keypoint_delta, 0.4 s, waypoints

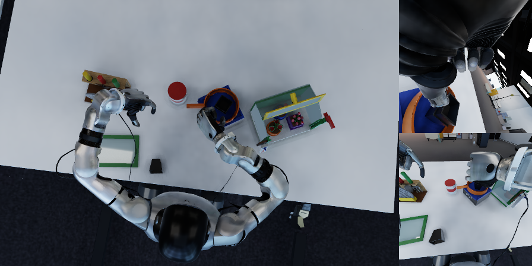R 45 1306 253, 34 62 70, 89 2 -45, 52, tips -16 -64 136, -16 -130 133, 0 -81 80, 14 -82 76, 29 -85 72. L -167 1263 232, 16 80 -58, 65 36 67, 53, tips -11 59 137, -13 126 133, -1 80 80, 14 84 74, 31 84 74. Camera 1461, 0 99 15, 100 0 0

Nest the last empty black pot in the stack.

R425501427414566416451559467t499503500i499497500 L500500500503502503497498497t500501500i500500500r500500500
